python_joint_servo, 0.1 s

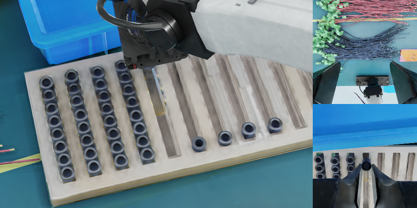R joints 27 109 76 -25 19 25, 417 -135 68, 59 -6 -80, -8 -100 1, 16. L joints 12 85 111 -87 6 10, 276 344 317, 50 -1 -87, -1 -100 0, 87. Camera -57 18 821, 46 -16 -87, -32 -95 1
right.servo_j([0.467, 1.907, 1.335, -0.434, 0.327, 0.445])
right.gripper.move(0.016)
left.servo_j([0.203, 1.479, 1.934, -1.511, 0.109, 0.179])
left.gripper.move(0.087)

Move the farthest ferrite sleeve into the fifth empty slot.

right.servo_j([0.458, 1.778, 1.247, -0.431, 0.328, 0.432])
right.gripper.move(0.001)
